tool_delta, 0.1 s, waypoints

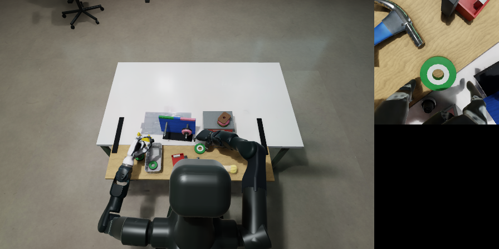R 67 1213 609, -4 100 -8, -75 2 66, 79, tips 8 76 177, 7 171 186, -5 90 119, -23 94 124, -42 95 121. L -207 1010 535, 97 -20 16, -22 -33 92, 29, tips -14 109 164, -14 164 173, 1 110 113, 22 112 112, 38 116 113. Camera 1257, -1 85 53, 100 1 0

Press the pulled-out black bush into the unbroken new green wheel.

R500499507500501501505t500501500i500500500l500500500 L500500500500501501471t500499500i500500500l500500500
